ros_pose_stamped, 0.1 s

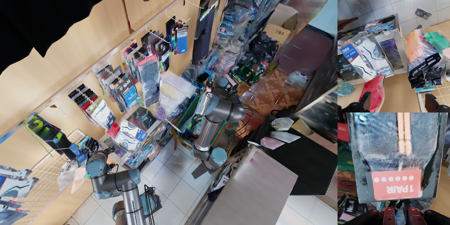R 562 -682 91, 42 -15 -90, 76 60 25, 18. L 376 364 426, 48 -2 -88, 1 100 -1, 88. Camera -45 150 1501, 37 -22 -90, -52 -86 0
right_pose: {position: {x: 0.5623, y: -0.6825, z: 0.0905}, orientation: {x: 0.448, y: 0.865, z: 0.029, w: 0.226}}
right_gripper: {position: 0.0176}
left_pose: {position: {x: 0.3760, y: 0.3644, z: 0.4259}, orientation: {x: 0.001, y: 0.968, z: -0.008, w: 0.249}}
left_gripper: {position: 0.0876}

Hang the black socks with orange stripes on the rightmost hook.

right_pose: {position: {x: 0.5931, y: -0.6822, z: 0.2119}, orientation: {x: 0.412, y: 0.848, z: 0.074, w: 0.325}}
right_gripper: {position: 0.0000}
